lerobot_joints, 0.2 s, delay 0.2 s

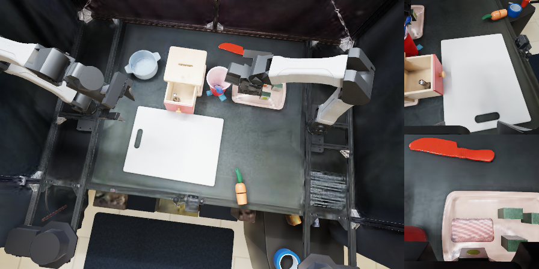R joints -11 98 70 -60 28 81, 105 -174 77, 47 -7 -88, -7 -100 4, 33. L joints -16 52 58 -52 -2 -2, -57 238 210, -15 -68 -72, -98 21 0, 74. Camera -294 -23 954, 23 1 -97, 9 -100 1
{"right_j1.pos": -11.4, "right_j2.pos": 98.2, "right_j3.pos": 70.5, "right_j4.pos": -60.1, "right_j5.pos": 28.2, "right_j6.pos": 80.6, "right_grip.pos": 45, "left_j1.pos": -15.9, "left_j2.pos": 51.6, "left_j3.pos": 58.1, "left_j4.pos": -52.2, "left_j5.pos": -2.1, "left_j6.pos": -2.3, "left_grip.pos": 100}

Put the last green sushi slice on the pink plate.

{"right_j1.pos": -11.5, "right_j2.pos": 97.5, "right_j3.pos": 69.6, "right_j4.pos": -59.3, "right_j5.pos": 28.9, "right_j6.pos": 81.4, "right_grip.pos": 0, "left_j1.pos": -15.9, "left_j2.pos": 51.6, "left_j3.pos": 58.1, "left_j4.pos": -52.2, "left_j5.pos": -2.1, "left_j6.pos": -2.3, "left_grip.pos": 100}
